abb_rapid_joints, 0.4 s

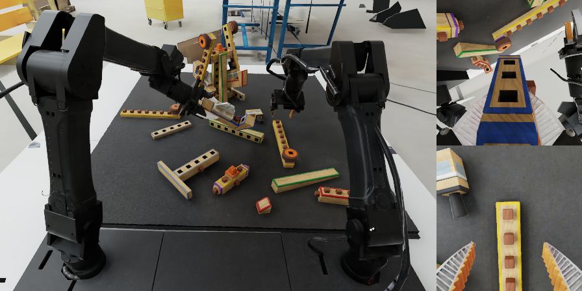R joints 11 138 117 -52 1 8, 538 -228 82, 31 2 -95, -4 -100 -3, 63. L joints -16 112 83 -36 54 -90, 380 25 187, -1 -85 -52, 87 -26 41, 31. Camera -218 11 557, 77 0 -64, 1 -100 1
T_ROB_R: MoveAbsJ [10.5,138.0,117.0,-52.0,1.4,8.0], vmax, fine, tool0;
T_ROB_R: g_MoveTo 63.2;
T_ROB_L: MoveAbsJ [-15.6,112.3,83.4,-35.7,54.4,-90.3], vmax, fine, tool0;
T_ROB_L: g_MoveTo 31.0;

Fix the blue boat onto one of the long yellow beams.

T_ROB_R: MoveAbsJ [11.2,139.7,116.3,-53.0,2.6,7.3], vmax, fine, tool0;
T_ROB_R: g_MoveTo 63.1;
T_ROB_L: g_MoveTo 19.7;
